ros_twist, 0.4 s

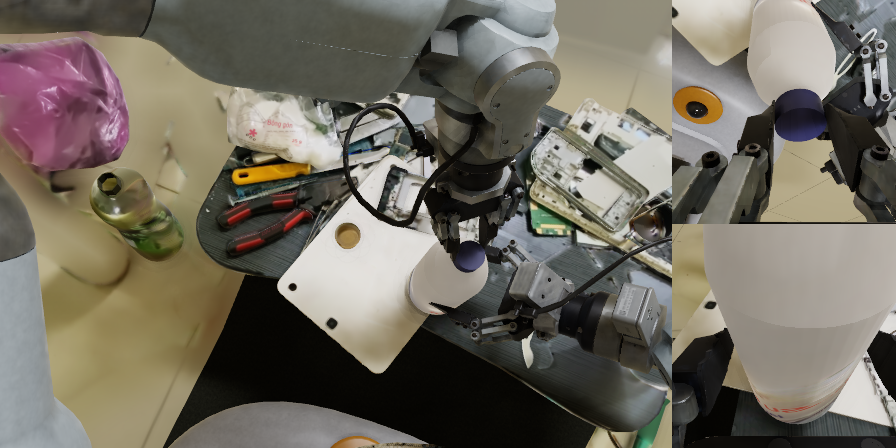R 363 -27 387, 11 90 -43, 99 -12 0, 74. L 366 -31 504, -22 -18 -96, 59 -81 2, 31. Camera 125 37 1235, 29 10 -95, 31 -95 0

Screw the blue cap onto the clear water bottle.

right_twist: {linear: {x: -0.004, y: 0.001, z: 0.000}, angular: {x: 0.00, y: 0.00, z: 0.00}}
right_gripper: {position: 0.058}
left_twist: {linear: {x: 0.001, y: -0.003, z: 0.001}, angular: {x: 0.00, y: -0.02, z: -1.46}}
left_gripper: {position: 0.012}
